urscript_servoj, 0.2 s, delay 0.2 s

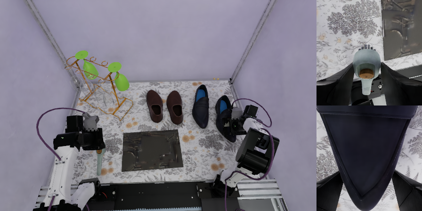R joints -29 97 56 -29 -15 -28, 304 -440 45, 42 6 -91, 5 -100 -5, 77. L joints 7 59 54 -62 17 5, 199 284 158, 43 -22 -88, -8 -97 21, 43. Camera -123 -7 973, 56 -1 -83, -2 -100 0
servoj([-0.5015, 1.6939, 0.9779, -0.5029, -0.2607, -0.4856]) # right
rq_move(38) # right
servoj([0.1187, 1.0250, 0.9473, -1.0755, 0.2935, 0.0958]) # left
rq_move(135) # left

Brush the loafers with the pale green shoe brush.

servoj([-0.5258, 1.4075, 0.7432, -0.4947, -0.2309, -0.3845]) # right
rq_move(151) # right
rq_move(255) # left
